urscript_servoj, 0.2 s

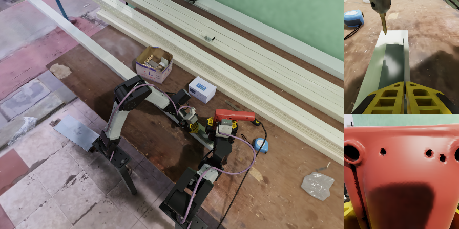R joints 4 80 24 58 -29 0, 374 -125 231, 84 54 4, 54 -84 3, 74. L joints -17 118 60 1 63 54, 343 -28 59, -3 -92 -38, -100 2 1, 2. Camera -152 -299 1107, 40 34 -85, 65 -76 0
servoj([0.0660, 1.3951, 0.4214, 1.0180, -0.5134, -0.0072]) # right
rq_move(56) # right
servoj([-0.2888, 2.0662, 1.0390, 0.0181, 1.1041, 0.9422]) # left
rq_move(251) # left

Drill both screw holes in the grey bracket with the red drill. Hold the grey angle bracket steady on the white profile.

servoj([0.0724, 1.4210, 0.4032, 1.1481, -0.5130, -0.0001]) # right
rq_move(168) # right
rq_move(255) # left
